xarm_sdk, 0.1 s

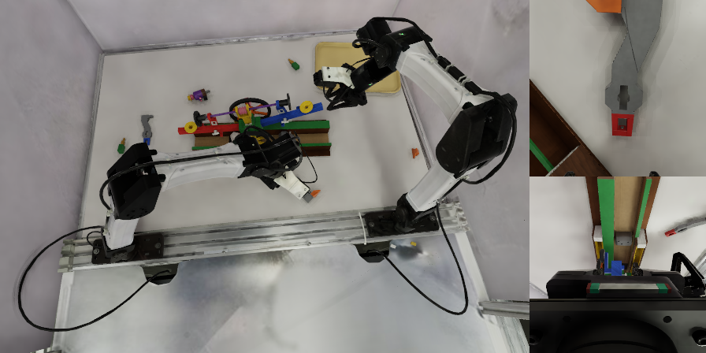R 319 -210 199, 3 58 -81, -100 4 -1, 36. L 170 -73 76, 19 -37 -91, -58 70 -41, 40. Camera -145 5 885, 36 -2 -93, -9 -100 -2
right.set_servo_cartesian([319.4, -210.2, 199.5, -179.5, 35.7, -91.8])
right.set_gripper_position(328)
left.set_servo_cartesian([169.9, -73.4, 75.6, -155.7, -4.8, -142.7])
left.set_gripper_position(366)

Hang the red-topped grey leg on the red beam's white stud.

right.set_servo_cartesian([318.2, -206.9, 200.2, -179.9, 37.0, -92.1])
right.set_gripper_position(335)
left.set_servo_cartesian([169.9, -73.8, 66.4, -155.9, -3.7, -143.7])
left.set_gripper_position(372)
